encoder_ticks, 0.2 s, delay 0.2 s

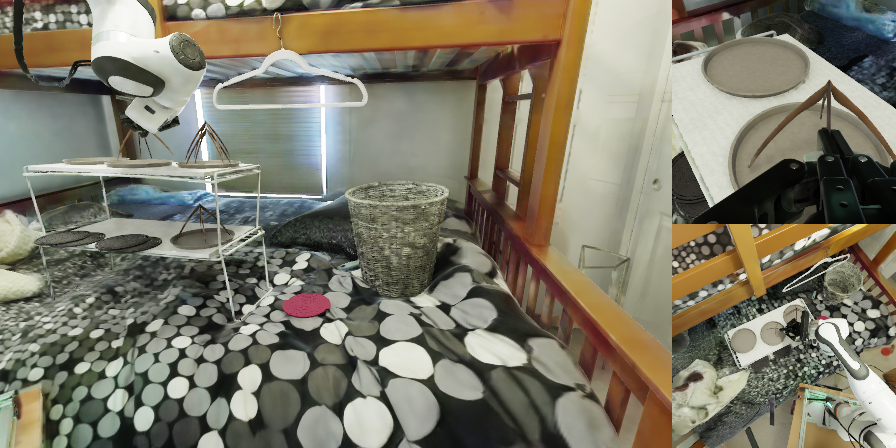R joints 34 -3 5 -121 78 127 76, 521 -398 548, 90 14 -42, 13 -99 -7, 4. Camera -498 -238 587, 77 -56 -31, -60 -80 -2
2433,2011,2104,677,2930,3493,2916,4

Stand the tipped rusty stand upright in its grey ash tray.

2442,2027,2103,686,2953,3487,2920,0
